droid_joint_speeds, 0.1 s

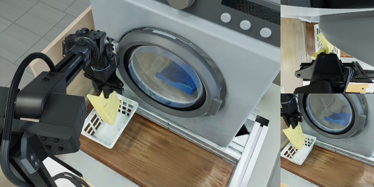R joints 23 3 27 1 58 21, 261 112 182, 1 1 -100, 3 -100 -1, 9. Camera -6 -139 715, 47 28 -84, 51 -86 0

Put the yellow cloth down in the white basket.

[0.00, 0.31, 0.32, 0.02, -0.67, 0.00, 1.00]
